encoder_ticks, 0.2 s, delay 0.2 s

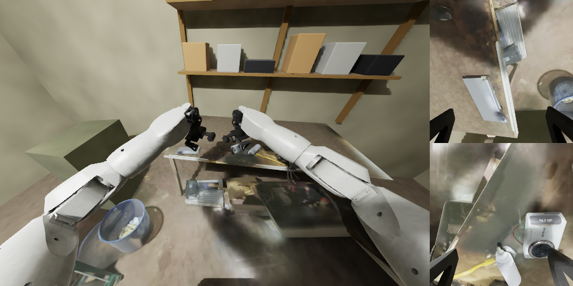R joints -71 -22 66 65 31 -11 98, 739 -90 121, 4 -9 -100, 90 43 0, 89. L joints 64 38 -55 -90 -31 22 94, 687 155 176, 24 -5 -97, -91 33 -25, 90. Torso joints -450. Base. Camera 154 61 595, 79 0 -61, 0 -100 0
1240,1799,2794,2788,2400,1918,3166,89,2771,2479,1421,1023,1696,2294,3121,90,-450,0,0,2048

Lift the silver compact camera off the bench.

1240,1799,2794,2788,2400,1918,3166,89,2771,2479,1420,1023,1696,2294,3121,90,-450,19,-7,2048
